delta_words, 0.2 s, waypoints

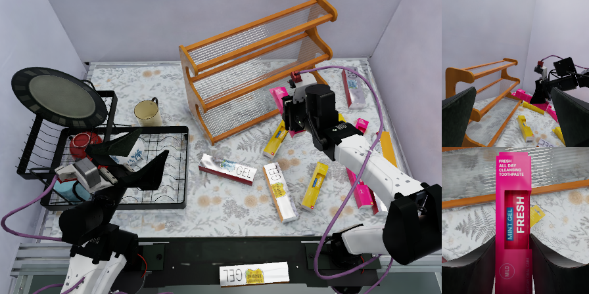R 190 767 560, -27 51 82, 95 0 32, 36. L -166 579 351, 50 -58 64, 72 -13 -68, 91. Camera 941, -2 86 50, 100 2 0

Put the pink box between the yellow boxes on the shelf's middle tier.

R left 32 up 54 away 36 tipaway 5 ccw 9 tipleft 2 close 7 L right 0
